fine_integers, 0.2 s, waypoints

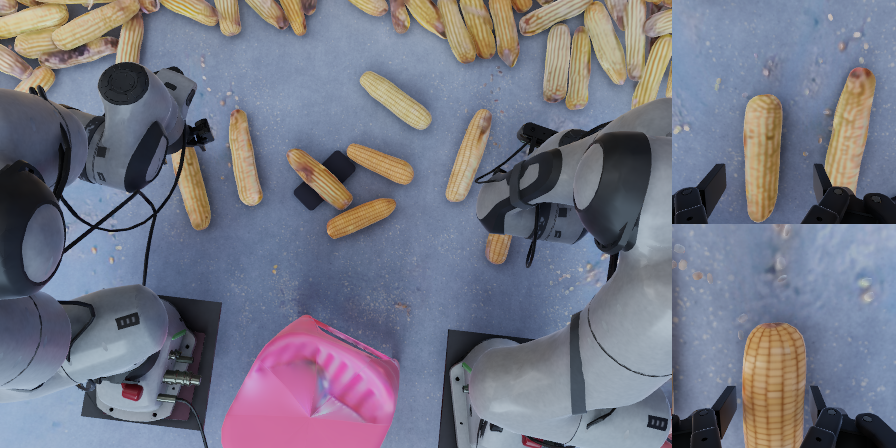R 368 -357 29, 0 0 -100, -24 -97 0, 64. L 354 313 137, 0 0 -100, 43 -90 -1, 74. Camera 71 -16 1304, 15 2 -99, 11 -99 0
36764,-35749,2947,-31164,3780,69,6407,35422,31318,13746,-30592,-6929,58,7410

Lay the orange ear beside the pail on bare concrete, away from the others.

36635,-35828,4711,-31181,3742,26,8391,35458,26567,13379,-30283,-8246,-43,7474
